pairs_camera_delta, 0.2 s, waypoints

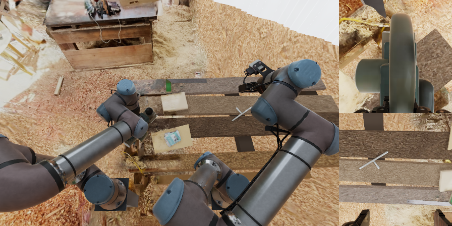R 358 -101 775, 0 0 100, -100 4 0, 87. L -191 42 1023, -1 50 87, -80 -53 29, 28. Camera 1066, 1 -49 -87

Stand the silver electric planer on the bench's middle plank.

R: grip=+1 | L: position x=-11 y=-65 z=+34 rotation rx=-0.1 ry=+9.3 rz=+16.5 grip=-28
